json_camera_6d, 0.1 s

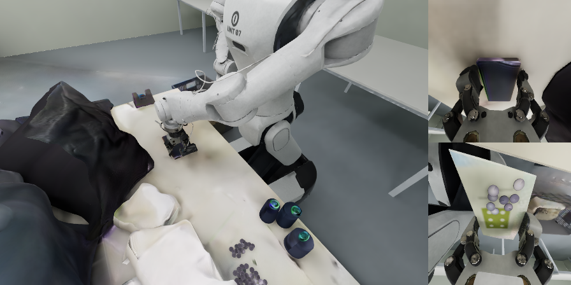R 47 -194 1059, -3 70 71, -69 -53 49, 90. L -169 39 880, 0 70 72, -86 37 -36, 77. Camera 677, 1 -69 -73
{"right": {"position": [0.047, -0.194, 1.059], "rotation": [-0.722, 0.475, -0.503, -0.691, -0.530, 0.492], "gripper": 0.090}, "left": {"position": [-0.169, 0.039, 0.880], "rotation": [0.516, 0.615, -0.597, -0.857, 0.371, -0.358], "gripper": 0.077}}

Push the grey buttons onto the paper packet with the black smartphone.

{"right": {"position": [0.047, -0.195, 1.057], "rotation": [-0.723, 0.475, -0.502, -0.690, -0.531, 0.491], "gripper": 0.087}, "left": {"position": [-0.172, 0.038, 0.879], "rotation": [0.517, 0.616, -0.595, -0.856, 0.368, -0.364], "gripper": 0.037}}
